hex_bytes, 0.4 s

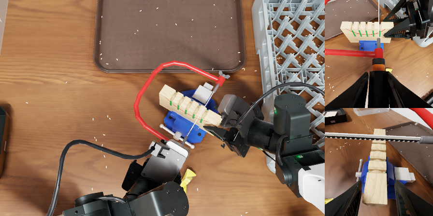R 110 779 250, -75 48 45, 50 -4 87, 46. L 8 716 136, 38 67 64, 86 0 -52, 24. Camera 897, -1 94 34, 100 1 0

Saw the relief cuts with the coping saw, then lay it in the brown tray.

8027FD8028027FF809FD17FF8017F97FD8047F8FFF
